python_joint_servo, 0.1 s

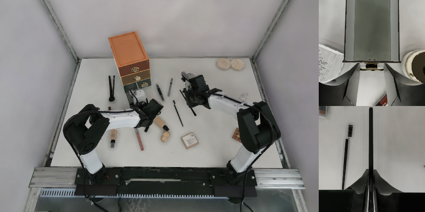R joints 26 98 60 -14 0 1, 367 -126 73, 56 27 -79, 43 -90 -1, 6. L joints -46 100 51 -13 -49 -54, 322 130 50, 75 30 -59, 36 -93 -1, 39. Camera -171 12 940, 51 2 -86, 1 -100 -1
right.servo_j([0.455, 1.705, 1.042, -0.241, 0.001, 0.015])
right.gripper.move(0.006)
left.servo_j([-0.804, 1.753, 0.891, -0.227, -0.849, -0.935])
left.gripper.move(0.039)

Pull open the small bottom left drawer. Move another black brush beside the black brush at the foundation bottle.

right.servo_j([0.534, 1.788, 1.081, -0.162, 0.127, 0.189])
right.gripper.move(0.000)
left.servo_j([-0.859, 1.714, 0.872, -0.325, -0.828, -1.014])
left.gripper.move(0.028)
